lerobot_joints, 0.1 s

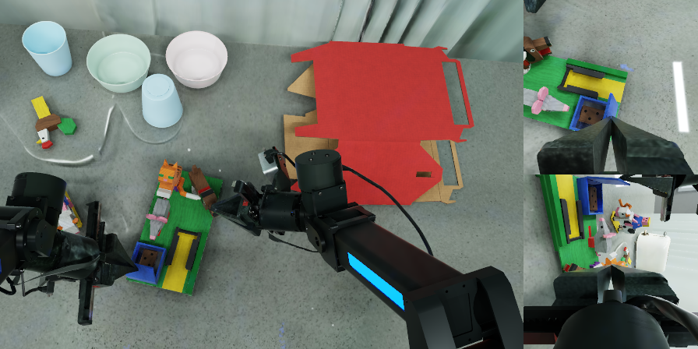R joints 16 123 70 8 -49 51, 427 7 128, 22 85 -47, 13 46 88, 0. L joints -2 111 64 -38 35 -95, 339 138 103, 2 -58 -82, -100 -2 -1, 0. Camera 168 6 853, 40 -9 -91, -2 -100 8
{"right_j1.pos": 15.9, "right_j2.pos": 122.9, "right_j3.pos": 69.9, "right_j4.pos": 7.8, "right_j5.pos": -49.2, "right_j6.pos": 51.2, "right_grip.pos": 0, "left_j1.pos": -2.5, "left_j2.pos": 111.3, "left_j3.pos": 64.5, "left_j4.pos": -37.8, "left_j5.pos": 35.3, "left_j6.pos": -95.0, "left_grip.pos": 0}

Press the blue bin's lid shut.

{"right_j1.pos": 16.2, "right_j2.pos": 122.8, "right_j3.pos": 69.7, "right_j4.pos": 8.1, "right_j5.pos": -49.0, "right_j6.pos": 51.5, "right_grip.pos": 0, "left_j1.pos": -3.1, "left_j2.pos": 115.0, "left_j3.pos": 68.0, "left_j4.pos": -38.0, "left_j5.pos": 35.3, "left_j6.pos": -95.7, "left_grip.pos": 0}
